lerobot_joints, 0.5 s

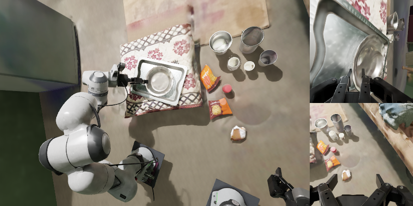R joints -4 -63 -7 -162 -3 126 -10, 349 -333 334, 46 -1 -89, 2 -100 2, 88. L joints -5 28 39 -126 -68 105 61, 484 387 38, 22 -72 -66, 21 -63 75, 23. Camera 491 -58 961, -11 35 -93, 29 -88 -36
{"right_j1.pos": -4.0, "right_j2.pos": -62.7, "right_j3.pos": -6.7, "right_j4.pos": -161.6, "right_j5.pos": -3.2, "right_j6.pos": 126.0, "right_j7.pos": -9.5, "right_grip.pos": 100, "left_j1.pos": -5.4, "left_j2.pos": 28.2, "left_j3.pos": 39.4, "left_j4.pos": -125.8, "left_j5.pos": -67.6, "left_j6.pos": 105.1, "left_j7.pos": 60.8, "left_grip.pos": 27}

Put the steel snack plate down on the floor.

{"right_j1.pos": -4.0, "right_j2.pos": -62.7, "right_j3.pos": -6.7, "right_j4.pos": -161.6, "right_j5.pos": -3.2, "right_j6.pos": 126.0, "right_j7.pos": -9.5, "right_grip.pos": 100, "left_j1.pos": -6.9, "left_j2.pos": 27.0, "left_j3.pos": 39.5, "left_j4.pos": -127.1, "left_j5.pos": -67.6, "left_j6.pos": 107.8, "left_j7.pos": 60.0, "left_grip.pos": 0}
